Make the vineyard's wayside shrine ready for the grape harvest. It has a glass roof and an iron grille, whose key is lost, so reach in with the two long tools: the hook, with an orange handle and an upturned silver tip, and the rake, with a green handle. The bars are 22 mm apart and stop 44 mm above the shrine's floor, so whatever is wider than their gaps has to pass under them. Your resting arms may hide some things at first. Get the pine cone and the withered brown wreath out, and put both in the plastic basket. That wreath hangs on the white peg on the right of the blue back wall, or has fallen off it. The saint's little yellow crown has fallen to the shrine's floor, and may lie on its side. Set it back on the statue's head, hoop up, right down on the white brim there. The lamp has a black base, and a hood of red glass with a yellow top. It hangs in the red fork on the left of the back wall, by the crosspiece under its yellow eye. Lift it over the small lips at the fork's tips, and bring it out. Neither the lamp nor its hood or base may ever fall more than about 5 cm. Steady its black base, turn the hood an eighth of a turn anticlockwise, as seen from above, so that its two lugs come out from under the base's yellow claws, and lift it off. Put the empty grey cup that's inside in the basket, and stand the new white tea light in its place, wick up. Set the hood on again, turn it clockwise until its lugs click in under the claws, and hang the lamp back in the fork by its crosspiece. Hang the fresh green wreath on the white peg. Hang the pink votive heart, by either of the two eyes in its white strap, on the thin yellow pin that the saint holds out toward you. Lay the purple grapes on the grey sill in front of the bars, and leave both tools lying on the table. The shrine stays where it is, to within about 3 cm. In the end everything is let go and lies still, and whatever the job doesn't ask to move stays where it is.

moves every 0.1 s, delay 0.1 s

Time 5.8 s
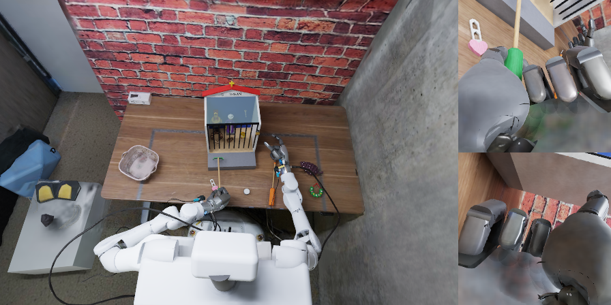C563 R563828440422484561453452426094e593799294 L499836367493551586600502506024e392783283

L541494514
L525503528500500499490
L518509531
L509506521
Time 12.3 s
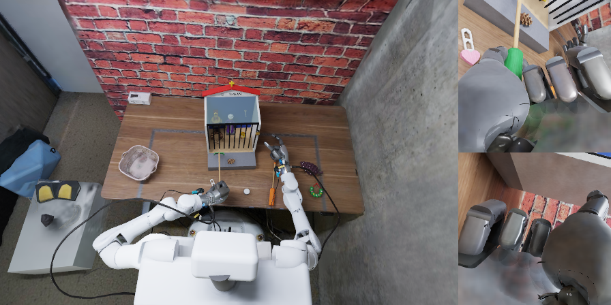C563 R563828440422484561453452426094e593799294 L495832373497553585600500504024e390779287

L498511497
L501502499
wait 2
L499506510
L497511520499501500490
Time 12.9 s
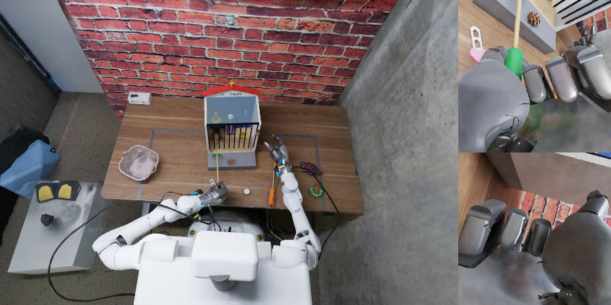C563 R563828440422484561453452426094e593799294 L494837373496554584600500505024e390780286

L496507530
L496501534
L497492534500500499490
L497486533499500499490
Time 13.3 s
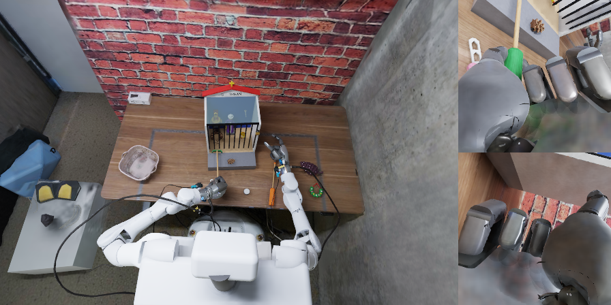C563 R563828440422484561453452426094e593799294 L493840383496556583600500504024e393782292

L497478535498500500490
L496473537
L497478541500499499490
L496487543
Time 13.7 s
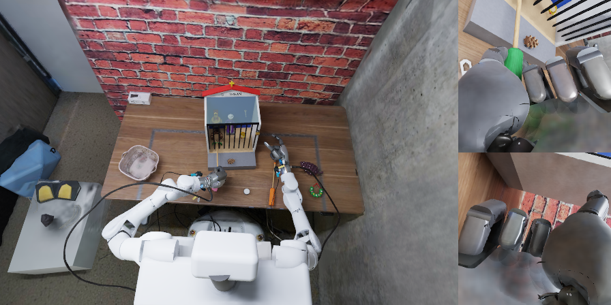C563 R563828440422484561453452426094e593799294 L492834395497558581600500504024e396782302

L496493543499500500490
L497494542e510493533
L497493543499499500490
L497493542
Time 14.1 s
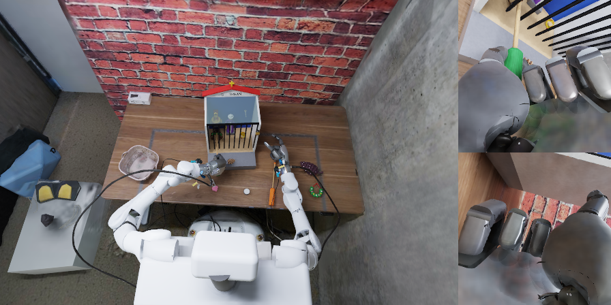C563 R563828440422484561453452426094e593799294 L491832410497560580600500504024e400781312

L499501531497500499490
L499509521494500499490
L501509502495500500490
L502502489
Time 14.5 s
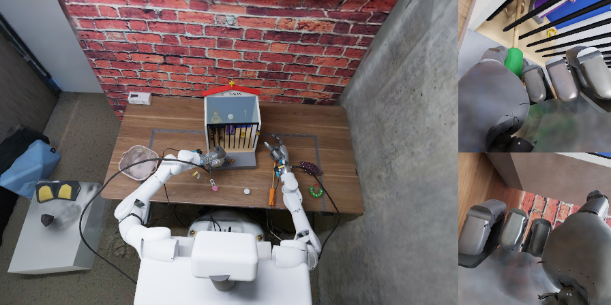C563 R563828440422484561453452426094e593799294 L491834420496564577600500505024e404779320

L505499478
L502501475
L502501470
L503500467
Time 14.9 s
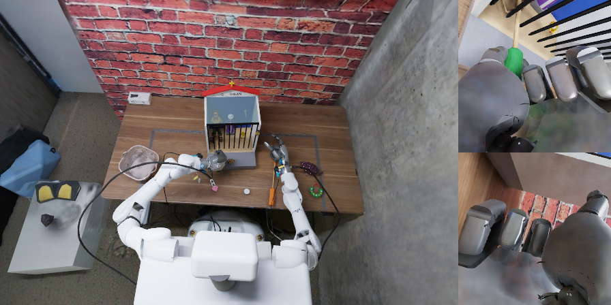C563 R563828440422484561453452426094e593799294 L492833412497565576600500505024e402780317

L503501465
L503501465e485496479
L503501465e485494479
L502501465
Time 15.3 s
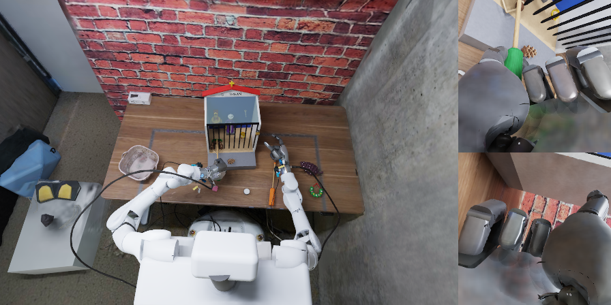C563 R563828440422484561453452426094e593799294 L493833400497565576600500505024e398781309

L502502477
L501501490
hold
hold
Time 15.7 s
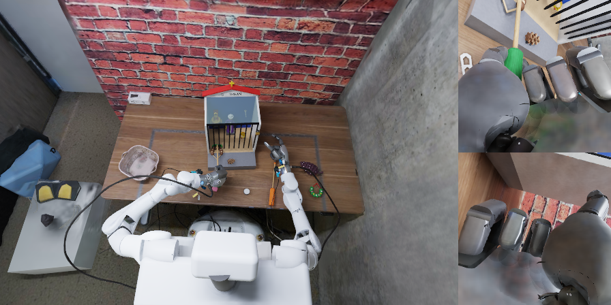C563 R563828440422484561453452426094e593799294 L493834392497565576600500504024e395780304

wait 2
L500499490501500500490
L501499478502499500490
L503501468
L504502464
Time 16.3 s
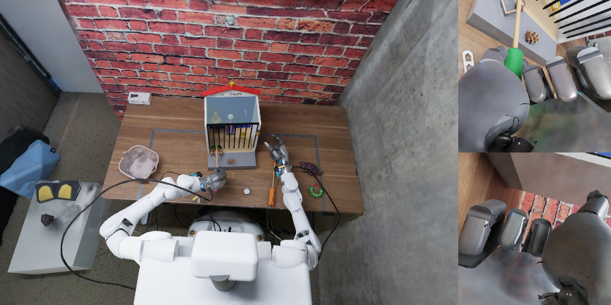C563 R563828440422484561453452426094e593799294 L493833389496563577600500505024e393779302

L498502470499504500490
L492502476499507500490
L491502489500504501490
L495502496
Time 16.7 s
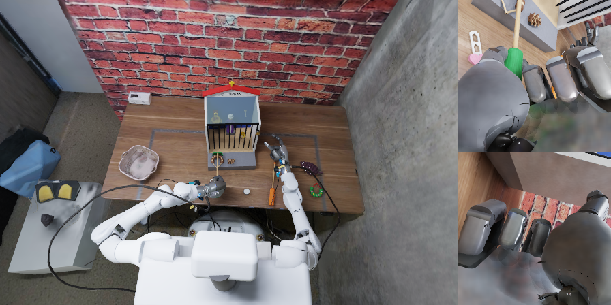C563 R563828440422484561453452426094e593799294 L492833377500564577600499500024e388775295

L498490500501500500490
L497480502502499500490
L488476496506499500490
L480478486508499501490
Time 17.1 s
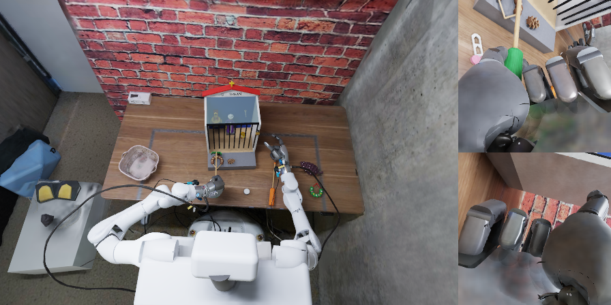C563 R563828440422484561453452426094e593799294 L490828377500562579600499501024e385770294

L469496474508500502490
L462511469507502502490
L474518474502502502490e492473466
L486513482e498495475
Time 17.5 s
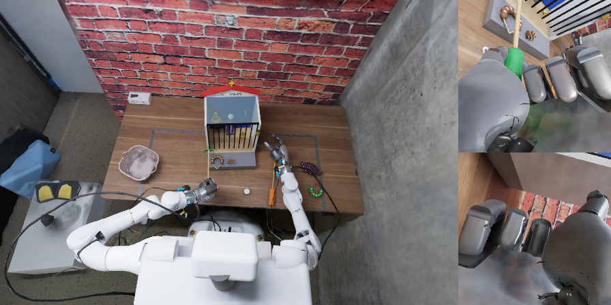C563 R563828440422484561453452426094e593799294 L480824372499552585600499501024e378753285

L494509489
L498503498
hold
hold
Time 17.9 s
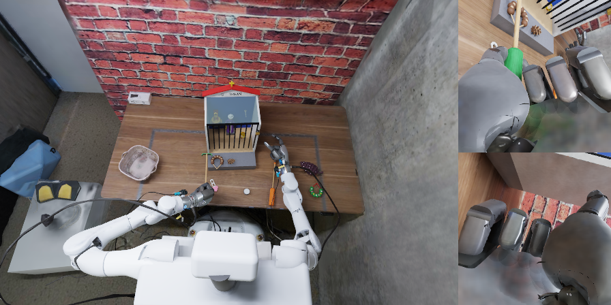C563 R563828440422484561453452426094e593799294 L478827369500553585600500500024e377752279

L482514506502499500490
L466528512504499500490
L455540512503497501490e508524470
L455541512503497501490e510529472
L468540521502497499490
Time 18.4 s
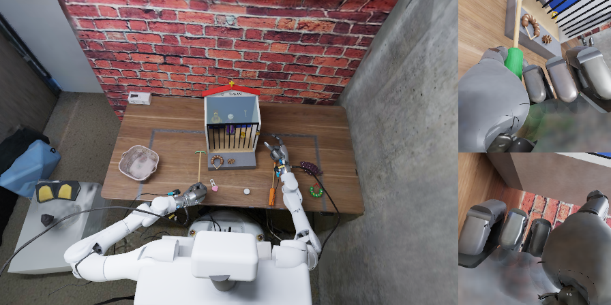C563 R563828440422484561453452426094e593799294 L466836374500547588600501500024e378757273

L478538532502497499490
L492536531
L501534527
L505528515
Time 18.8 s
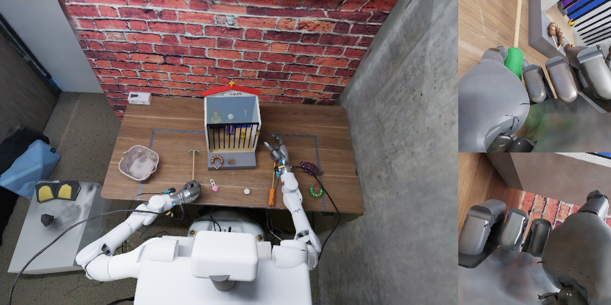C563 R563828440422484561453452426094e593799294 L458852383497545589600501503024e383769273

L503522508
L502512503500500499529
L501505501500500500529
L501500501501500500522
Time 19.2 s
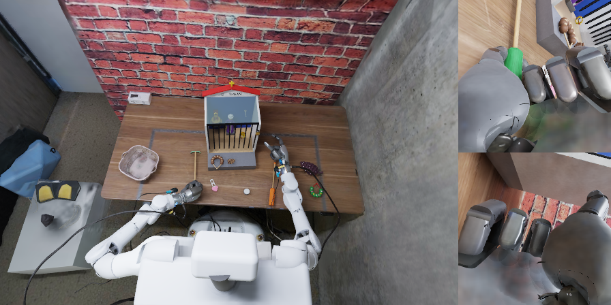C563 R563828440422484561453452426094e593799294 L460859386497545589600500503035e387776275

hold
hold
L500502499
hold
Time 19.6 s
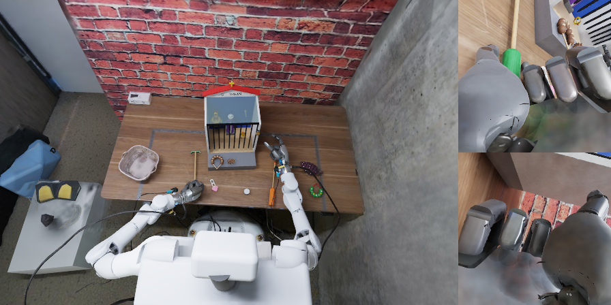C563 R563828440422484561453452426094e593799294 L460859386498544590600499503047e387776275

L501480499
L501460498499500500500
L514452509494500497500
L524459518489499496500
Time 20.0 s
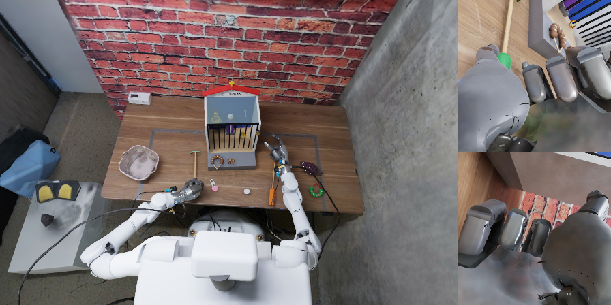C563 R563828440422484561453452426094e593799294 L461851386497548588600498504047e385773277

L533464530487498494495
L538466538487497492495
L541469540486496492500
L540470541486496492500
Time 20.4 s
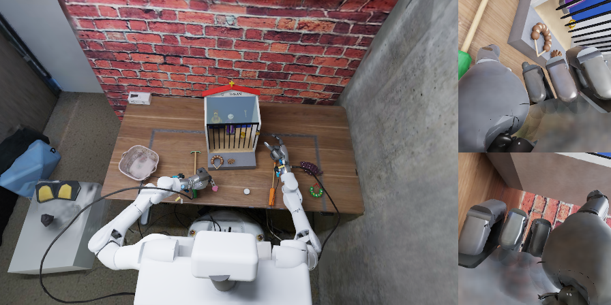C563 R563828440422484561453452426094e593799294 L473842393498567574599492510045e389777290

L538476542487497492500
L535483541487497492500e534507562
L531493536488497493500
L527499534489497495500
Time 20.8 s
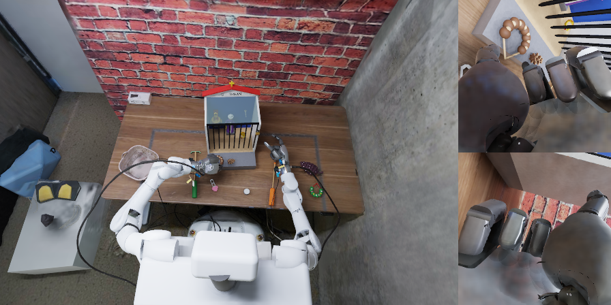C563 R563828440422484561453452426094e593799294 L487836406502581558597485517045e403783312

L525506530489497495500
L526507529490498494500
L516503518494499496500
L506499507
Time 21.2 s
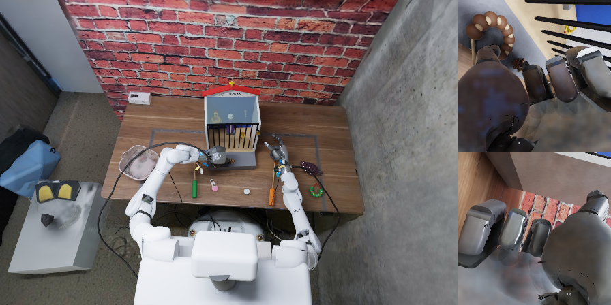C563 R563828440422484561453452426094e593799294 L496839415505588546596483523045e414783326

L501498501
hold
hold
L501507502500500500495
L500514504500500500495
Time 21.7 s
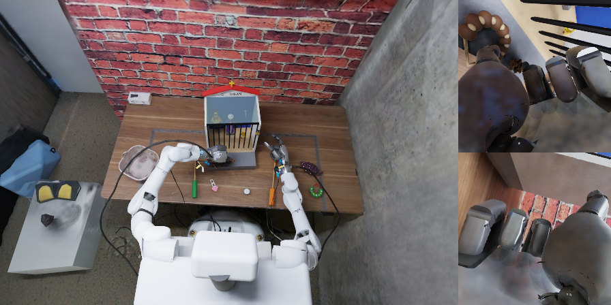C563 R563828440422484561453452426094e593799294 L498839417506589545596482523044e416782328

L500519505500500500495
L500519505
L500516504
L500513503
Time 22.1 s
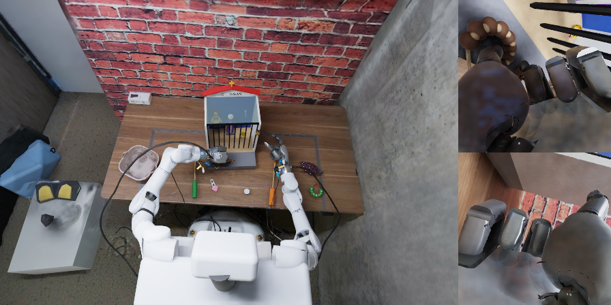C563 R563828440422484561453452426094e593799294 L498846419506589545596482524037e417782329

L500507501500500501495
L499506499499500501495
L498506498499500501489
L497506497499500501489
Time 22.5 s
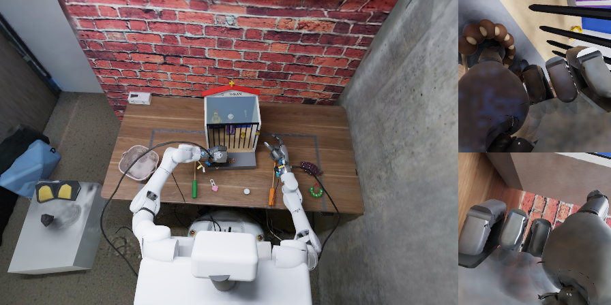C563 R563828440422484561453452426094e593799294 L498846420506589546595481524029e418782329

L498506497499500501489
L498505497499500501490
L498505497500500501492
L498505497500500501495
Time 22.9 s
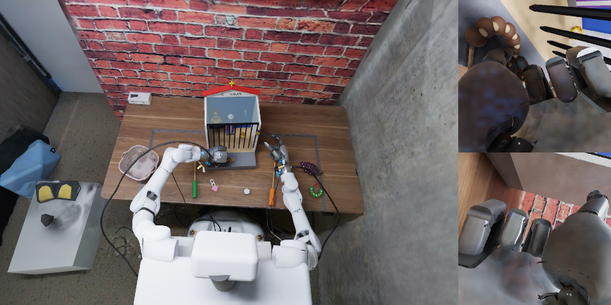C563 R563828440422484561453452426094e593799294 L498846420506589546595481524010e418782329

L498505497499500501495
L497505497
L497505497
L497505497
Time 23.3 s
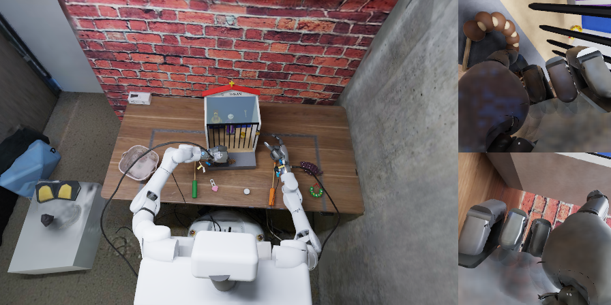C563 R563828440422484561453452426094e593799294 L499846420506589546595481523000e418782329

L497505497
L497505497499500501505
L497505497
L497505497
L497504497
L497505497
L497505497
L497505497
L497505497
L497499497499501502514
L497493497499501502510
L496490497502507512528
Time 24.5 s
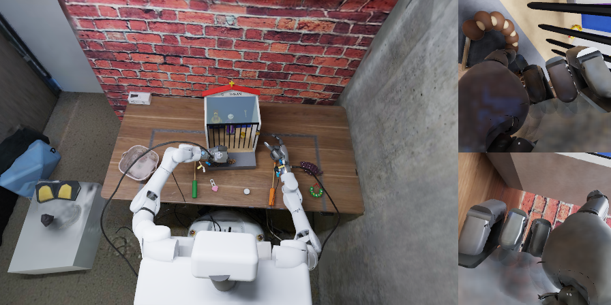C563 R563828440422484561453452426094e593799294 L499846419506589545596482523005e418781330

L496488497505513522523
L502486500504511515513
L507486504503505504500
L503494504
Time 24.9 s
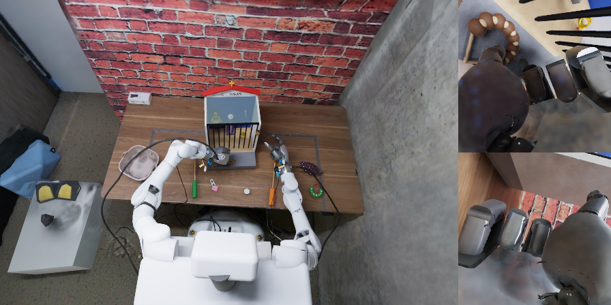C563 R563828440422484561453452426094e593799294 L497844418494587549599501511030e420777335

L501497502
L502496502
L502496502
L502496502
L501497502
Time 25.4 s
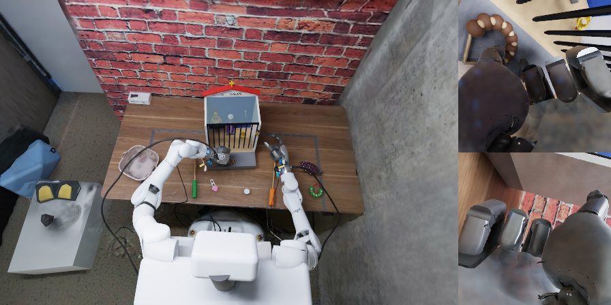C563 R563828440422484561453452426094e593799294 L497844418493587549599502510030e420777335

L501498501
hold
hold
hold
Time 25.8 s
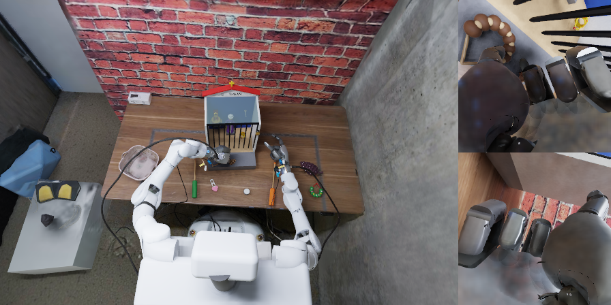C563 R563828440422484561453452426094e593799294 L497843418494587550599501510030e420777336

hold
L499507504
L498513507500499499500
L497517504
L499516501
L500511498499500500495
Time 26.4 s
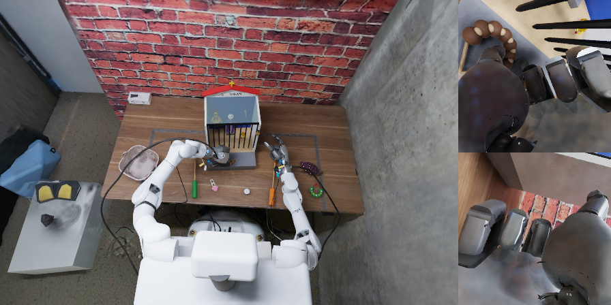C563 R563828440422484561453452426094e593799294 L497846421494586550599500511030e420777336

L500507497499500500495
L500505498499500500492
L499505499499500500494
L499504499500500501489
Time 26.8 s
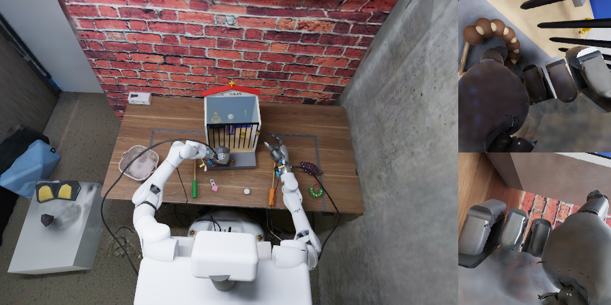C563 R563828440422484561453452426094e593799294 L497849420495587549599500511023e421777336

L499502499500500501490
L500501499500501500493
L500501499500500500493
L499502500500500500495
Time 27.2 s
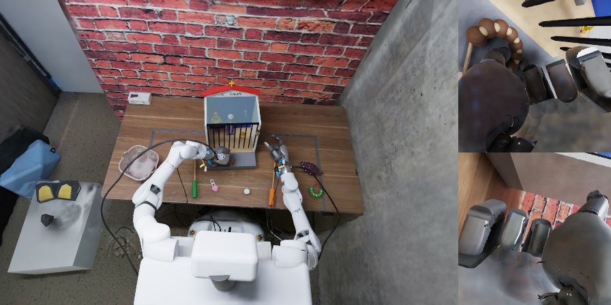C563 R563828440422484561453452426094e593799294 L497849420495587549599500511016e421777336

L499501500500500500495
L500501499500500500505
hold
hold
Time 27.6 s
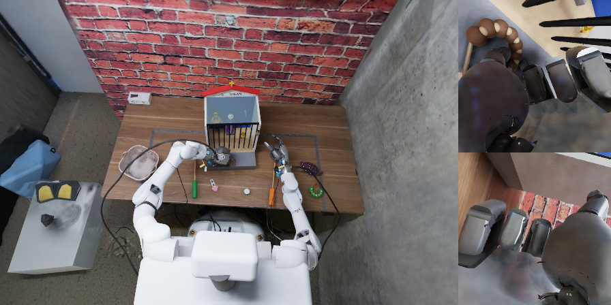C563 R563828440422484561453452426094e593799294 L497849420495587550599500511016e421777335

hold
L499486493
L498472486
L483466487500497500500
L467469490501493500500
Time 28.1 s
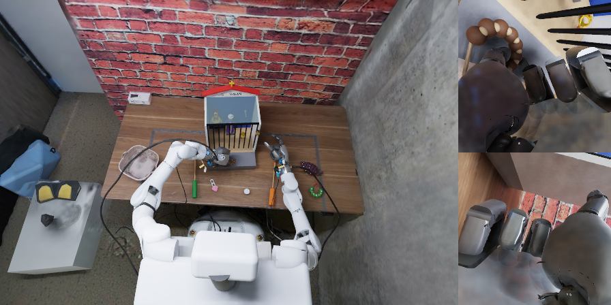C563 R563828440422484561453452426094e593799294 L496843416494587549599500512016e418777333

L452476492501490500500e465495476
L448481492501489500500e462490474
L442486494501488502500
L443487494500488501500
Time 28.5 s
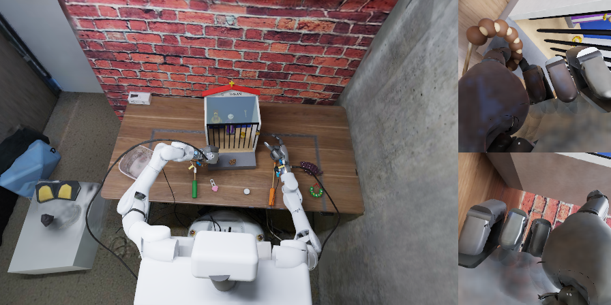C563 R563828440422484561453452426094e593799294 L479834413489587548597499524016e406776325

L444490495500487501500
L442493497501487501500e471485471
L443498496501487501500e472484470
L441501496500486501500
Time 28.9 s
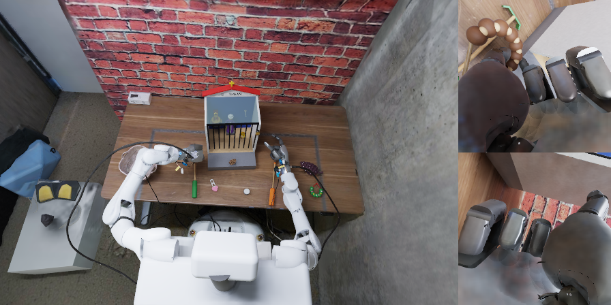C563 R563828440422484561453452426094e593799294 L458830412480587545591499541016e395772315

L443502496499486501500
L443502497500486501500
L442502498500486501500
L441502497499486500500
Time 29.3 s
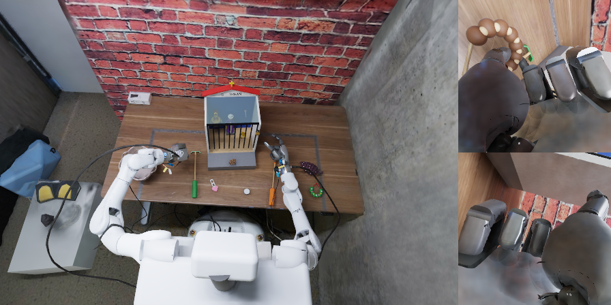C563 R563828440422484561453452426094e593799294 L437830412472587541582500557016e387768306

L442502497499486500500
L442501497500486501500
L443501497500486500500
L443501497500486500500
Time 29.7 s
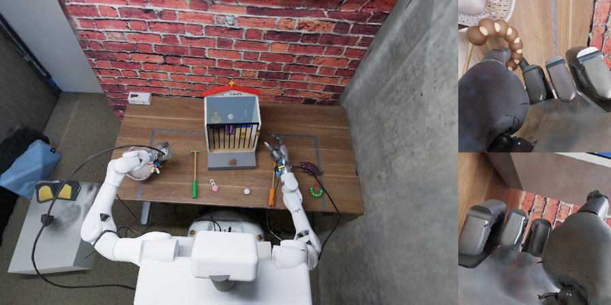C563 R563828440422484561453452426094e593799294 L415830413465587535570500571016e383764299

L443503497500486500500
L444505497500487500500
L449514497500490500500
L454521498500493500500
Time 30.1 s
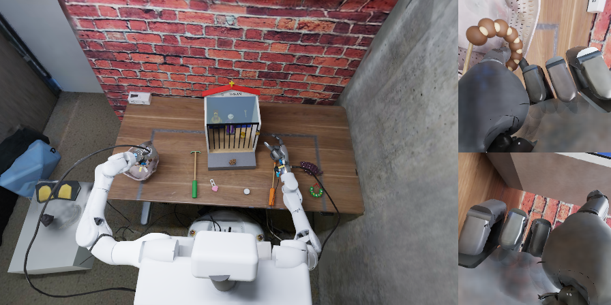C563 R563828440422484561453452426094e593799294 L394832413459587528557500582016e381762295

L463531498499496500500
L469537498
L482537500
L491535500
